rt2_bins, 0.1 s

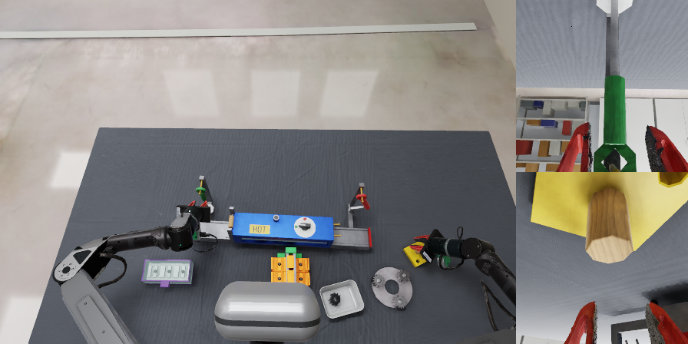R 415 -528 70, 33 40 -86, -76 65 1, 29. L 522 219 199, 71 -4 -70, 7 100 1, 29. Camera 62 -3 1261, 48 2 -88, -1 -100 -2

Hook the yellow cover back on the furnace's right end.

0 125 123 129 126 129 126 170 128 128 128 128 128 128 171
